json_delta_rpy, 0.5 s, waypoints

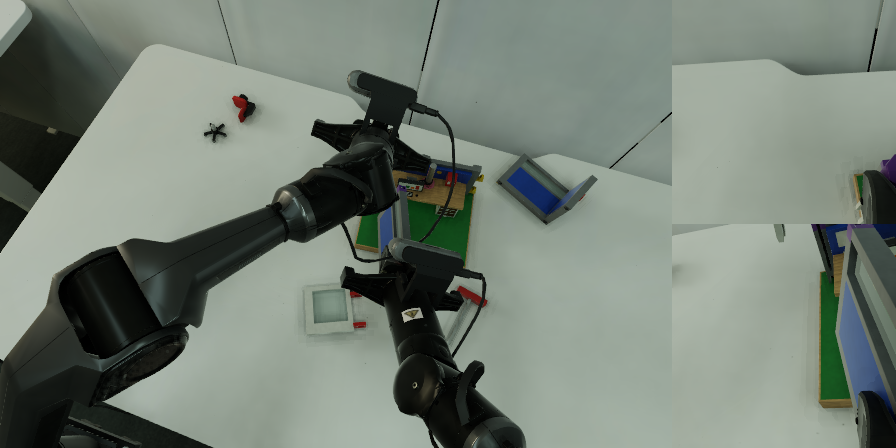R 381 -14 150, 77 33 -55, 17 -94 -31, 12. L 545 64 189, 72 11 -68, 2 -99 -14, 15. Camera 164 -1 733, 38 13 -92, 31 -95 0

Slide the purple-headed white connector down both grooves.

{"right": {"position": {"x": 33.2, "y": 50.0, "z": -49.2}, "rotation": {"roll": -10.8, "pitch": -12.8, "yaw": -3.5}, "grip": 0.00}, "left": {"position": {"x": 16.4, "y": -17.7, "z": 2.6}, "rotation": {"roll": -8.1, "pitch": -3.5, "yaw": 3.6}, "grip": 0.00}}
